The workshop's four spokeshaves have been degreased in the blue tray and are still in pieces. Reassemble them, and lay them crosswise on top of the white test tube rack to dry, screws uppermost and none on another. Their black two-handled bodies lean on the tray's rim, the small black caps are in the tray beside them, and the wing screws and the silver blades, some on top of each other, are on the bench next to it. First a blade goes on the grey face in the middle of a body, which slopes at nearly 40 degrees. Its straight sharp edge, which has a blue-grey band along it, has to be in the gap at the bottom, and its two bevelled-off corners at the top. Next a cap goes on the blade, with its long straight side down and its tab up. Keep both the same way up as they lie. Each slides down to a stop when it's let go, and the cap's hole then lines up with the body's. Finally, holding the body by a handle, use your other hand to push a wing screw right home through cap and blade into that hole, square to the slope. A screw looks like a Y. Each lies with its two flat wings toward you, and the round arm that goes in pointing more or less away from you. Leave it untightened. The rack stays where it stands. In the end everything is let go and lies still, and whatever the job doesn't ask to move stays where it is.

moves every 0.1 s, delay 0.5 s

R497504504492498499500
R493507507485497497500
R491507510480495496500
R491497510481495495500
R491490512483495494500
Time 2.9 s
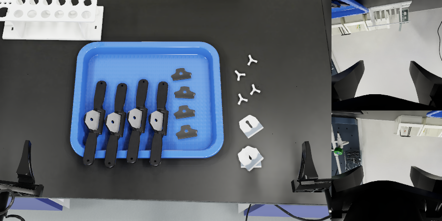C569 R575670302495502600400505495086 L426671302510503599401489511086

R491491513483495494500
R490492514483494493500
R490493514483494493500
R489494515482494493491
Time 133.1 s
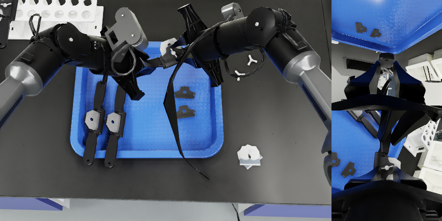C569 R505678351438575522458444572022 L492681345567570525458508590023

R502501501
R502501501
R502501501
R502501501
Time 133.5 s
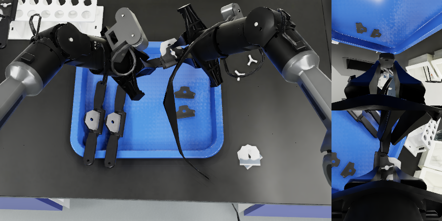C569 R505678352438575522458445572022 L492682345567570525458508590023

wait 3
R500501501
R499501501
R499502501
R498502501
R498503502
R498503502
R498503502
R498502502
R498502502
R498502501
R499502500
hold
L501499499
hold
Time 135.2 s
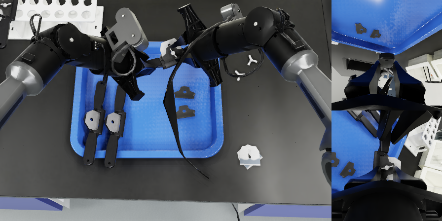C569 R505679352438575522458445572022 L491682346566570525458508590023

hold
hold
hold
R500501499499500500514
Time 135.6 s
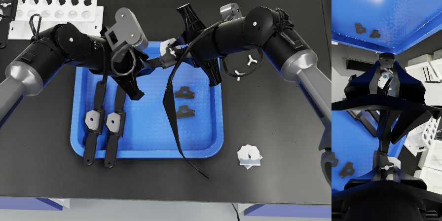C569 R505679352438575523458444572022 L491682346566571525458508590023

R500501499499500500508
hold
L501497501
L501498501
L501498501
L501498501
L501498501
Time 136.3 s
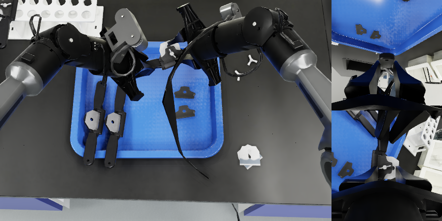C569 R504679353438575523459444572031 L491682345566571525458508590023

L501498501
L501498501
L501498501
L501498501
R503496497
R506492494
R507488493
R508485492
R509482491
R509479492 L498504499
R507481495503500500500 L498505498
R505483499504501501500 L498505498
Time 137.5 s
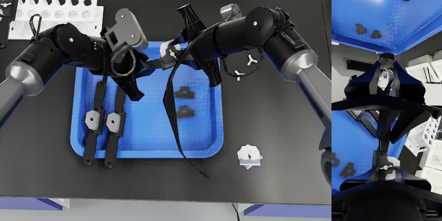C569 R505679352438576521459445573031 L491682345567571524458508590023

R503486501504501501500 L498505498
R502486501504501501500 L498505498
R502486501504501501500 L498504498
R502486502504501501500 L498503498
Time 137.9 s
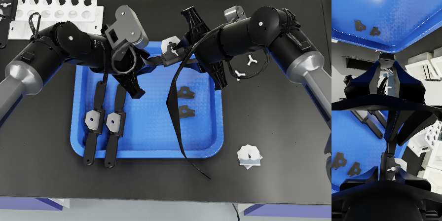C569 R507678349439577519457448574031 L492681346567569525458508590023

R501489502503501501500 L499502499
R501493502
R501496502
R500497502
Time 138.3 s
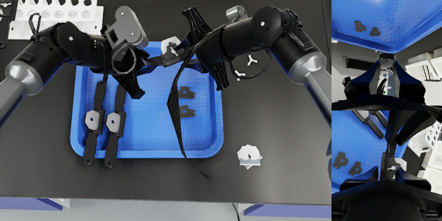C569 R508677348439577519457448573031 L492681346567570525458508590023

R500498502
R500499502
R499499502
R499499502
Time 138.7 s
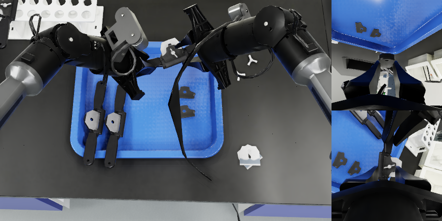C569 R508674348439576521457446573031 L492682346567570525458508590023

R499499502
hold
hold
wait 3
R505501493500497498500
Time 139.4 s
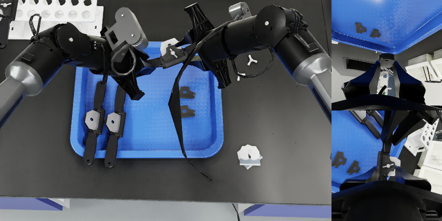C569 R508674349439576522458445572031 L492682346567570525458508590023

R510502487500494495500
R518510478501489491500
R524519471500485487500
R528526467499482484500
R529528466499481483500
R530529465499481483506 L490501503500496500490
R530529465499481483506 L480501505500492500490
R529529465498481483510 L468501509500486500490
